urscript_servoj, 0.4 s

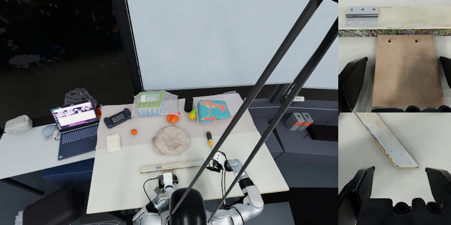R joints -37 -71 32 10 44 17 59, 323 -176 81, 34 66 -67, 88 -47 -1, 59. L joints -12 25 -43 -31 -54 32 76, 267 80 11, 80 10 -59, 12 -99 -1, 80. Camera -58 54 1034, 63 1 -77, 0 -100 -2
servoj([-0.6396, -1.2357, 0.5640, 0.1686, 0.7702, 0.3031, 1.0286]) # right
rq_move(69) # right
servoj([-0.2122, 0.4441, -0.7440, -0.5486, -0.9473, 0.5509, 1.3243]) # left
rq_move(4) # left

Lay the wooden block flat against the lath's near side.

rq_move(66) # right
servoj([-0.2158, 0.4407, -0.7423, -0.5595, -0.9623, 0.5625, 1.3336]) # left
rq_move(1) # left
